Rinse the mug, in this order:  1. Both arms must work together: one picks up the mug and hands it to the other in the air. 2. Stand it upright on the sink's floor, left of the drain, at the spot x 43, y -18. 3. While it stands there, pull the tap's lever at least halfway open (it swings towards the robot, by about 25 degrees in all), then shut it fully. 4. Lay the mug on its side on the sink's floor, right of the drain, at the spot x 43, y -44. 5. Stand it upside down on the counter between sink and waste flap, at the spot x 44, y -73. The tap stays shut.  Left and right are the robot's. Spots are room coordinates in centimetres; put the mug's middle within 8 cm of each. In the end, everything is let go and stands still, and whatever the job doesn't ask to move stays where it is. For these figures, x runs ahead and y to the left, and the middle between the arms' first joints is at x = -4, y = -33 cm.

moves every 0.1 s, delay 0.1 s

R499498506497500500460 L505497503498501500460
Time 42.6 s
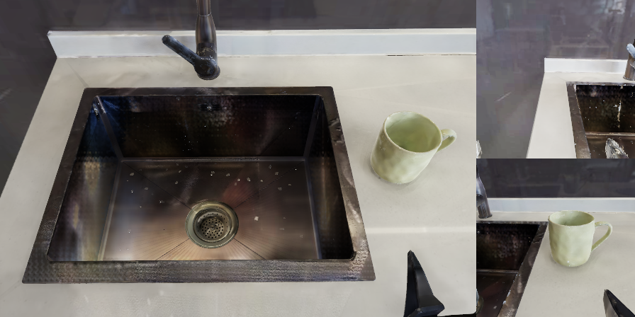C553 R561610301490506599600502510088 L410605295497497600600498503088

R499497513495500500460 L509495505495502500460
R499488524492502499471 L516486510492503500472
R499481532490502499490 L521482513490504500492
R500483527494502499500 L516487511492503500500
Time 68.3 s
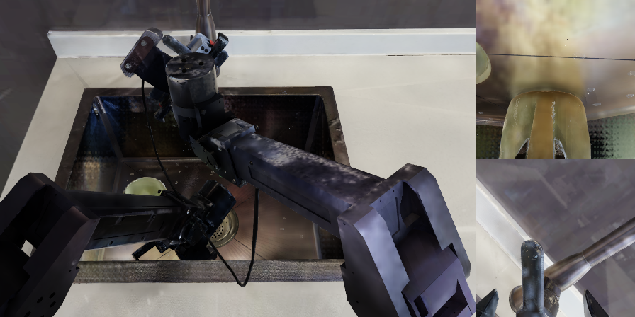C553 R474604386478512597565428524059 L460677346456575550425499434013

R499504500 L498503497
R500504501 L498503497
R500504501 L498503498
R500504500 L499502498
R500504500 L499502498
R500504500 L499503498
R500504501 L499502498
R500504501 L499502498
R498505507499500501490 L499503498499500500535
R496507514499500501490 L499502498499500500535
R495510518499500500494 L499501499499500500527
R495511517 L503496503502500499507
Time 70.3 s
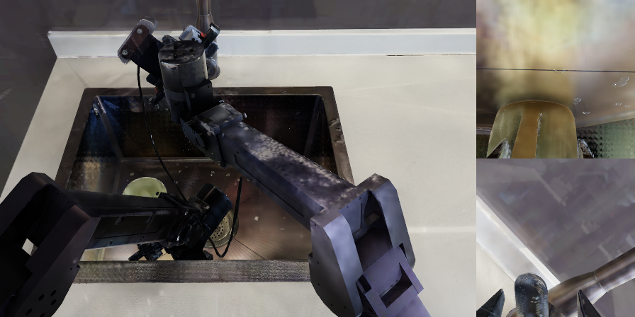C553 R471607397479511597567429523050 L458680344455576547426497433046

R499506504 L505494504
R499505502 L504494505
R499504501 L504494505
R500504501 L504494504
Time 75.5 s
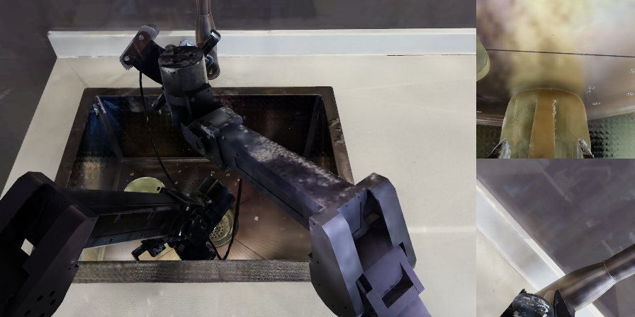C553 R471610396480514597566428524019 L460677346455575549426499433046

R496495508
R496496507
R496497507
R496497507
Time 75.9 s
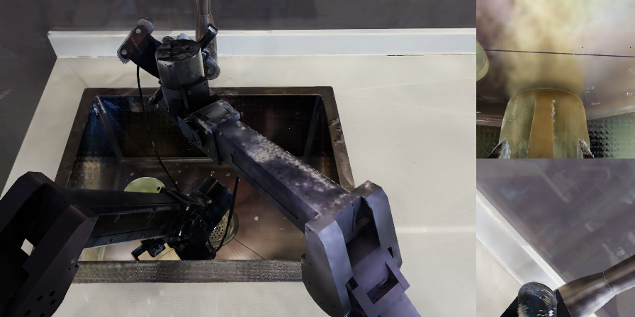C553 R470609399481514597566429523019 L459677346455575548426499433046

R496498505501497500490
R495497505502495501490
R495497504502494502490
R495497504502493502490
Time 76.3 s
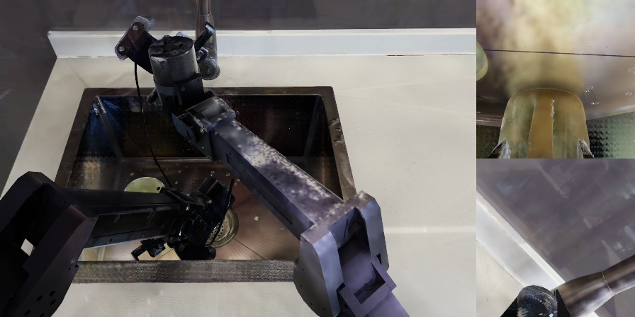C553 R470609399485515598566428521018 L459677346455575548426499433046

R495497504503492502490
R495497504503493502490
R495497504502493502490
R495497504502493501490
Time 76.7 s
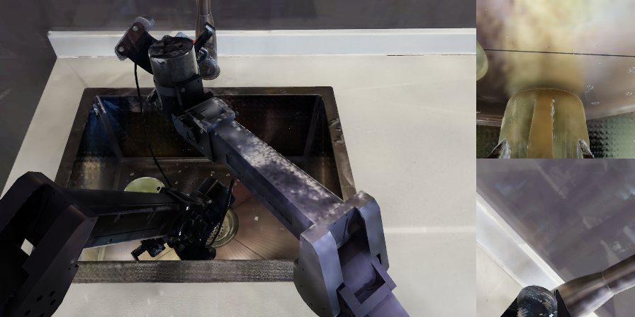C553 R470609399485514598566428521018 L459677346455575548426499433046

R495498504502493501490
R495497504502493502490
R495497504502493502490
R495497504502493502490
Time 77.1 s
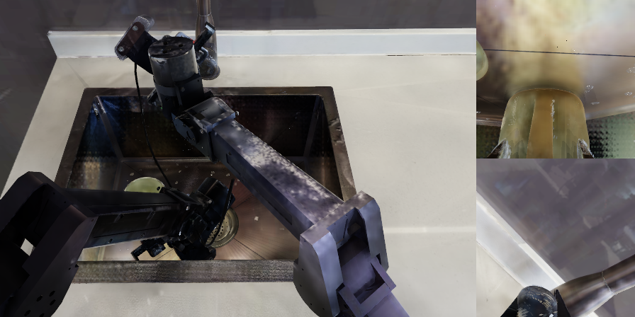C553 R470609399485515598566428521018 L459677346455575548426499433046

R495497504502493502490
R495497504502493501540 L500500500500500500460
R495497504502493501540 L500500500500500500460
R499499503502496501540 L500500500500500500468
